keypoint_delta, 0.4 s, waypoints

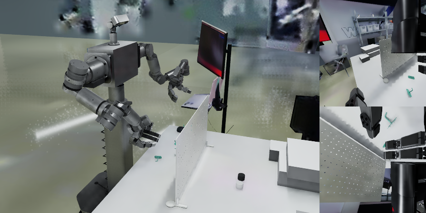R -27 872 1765, 90 38 -21, -34 32 -88, 41, tips -108 -47 145, -120 -89 145, -98 -108 146, -51 -80 42, -35 -101 42. L 196 675 2187, 87 39 -31, -19 -32 -93, 168, tips -105 4 160, -204 187 112, -182 211 113, -47 84 41, -29 104 40. Camera 1015, 0 34 94, 100 0 0

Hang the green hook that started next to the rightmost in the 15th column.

R496569545485536492483522499t500499499i500500500m500500500r500500499l500500499 Lt500500500i500500500m500500500l500500499
